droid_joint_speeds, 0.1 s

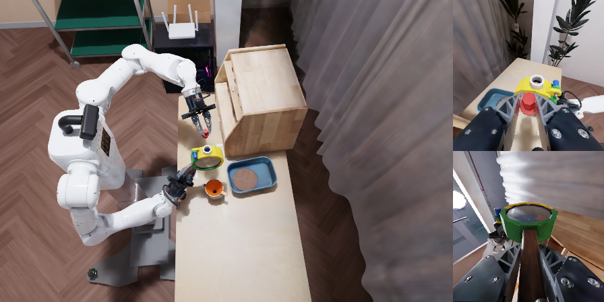R joints -105 -75 67 -90 82 -7 58, 371 -25 211, 64 47 61, 67 4 -74, 24. L joints 15 -30 -30 -105 -67 48 -40, 449 50 390, 25 -79 -55, -94 -33 5, 21. Camera 472 -586 1431, 5 46 -89, 100 -9 1

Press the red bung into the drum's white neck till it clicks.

[0.00, 0.00, 0.00, 0.00, 0.00, 0.00, 0.00, 1.00, -0.29, -0.46, -0.04, 0.19, -0.08, 0.27, 0.02, 1.00]
